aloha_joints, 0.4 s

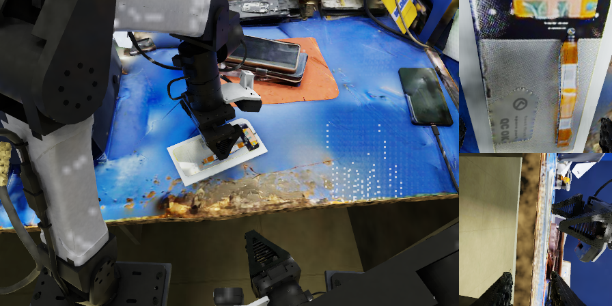R joints 116 113 13 24 79 -15, 79 -8 7, 87 47 -16, 14 8 99, 30. L joints -25 112 76 -63 10 36, 270 72 25, -22 -8 -97, -85 -47 24, 94. Camera -78 14 539, 53 4 -85, 5 -100 -2
[-0.444, 1.957, 1.330, -1.108, 0.167, 0.630, 1.00, 2.027, 1.978, 0.232, 0.425, 1.387, -0.258, 0.32]

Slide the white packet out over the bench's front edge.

[-0.487, 1.919, 1.257, -1.029, 0.170, 0.590, 1.00, 2.027, 1.980, 0.229, 0.436, 1.388, -0.267, 0.32]
